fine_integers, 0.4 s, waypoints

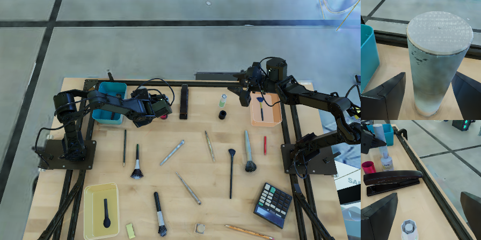R 276 -183 171, 37 83 -42, 92 -39 3, 62. L 257 198 70, 82 16 -55, 19 -98 0, 45. Camera -297 22 1046, 41 1 -91, 2 -100 0
27614,-18317,17065,-18640,-12570,-12179,6219,25704,19778,7011,-26746,-2627,-14484,4457

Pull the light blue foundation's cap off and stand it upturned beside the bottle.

27611,-18321,17056,-18644,-12569,-12176,6278,22050,19234,10736,-26725,-2559,-14375,6322
